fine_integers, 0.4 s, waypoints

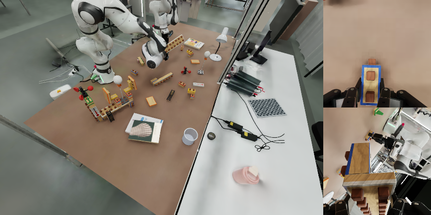R 416 -137 240, -14 98 -16, -63 4 77, 64. L 237 286 23, 24 1 -97, 3 -100 -1, 32. Camera 865 -1173 860, -23 55 -80, 89 46 6
41554,-13652,23980,-8556,19942,17737,6396,23668,28588,2268,-31088,-474,-3776,3200

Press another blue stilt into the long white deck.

41477,-13688,23992,-8613,19868,17742,2346,24312,28230,2800,-31107,-300,-4019,0
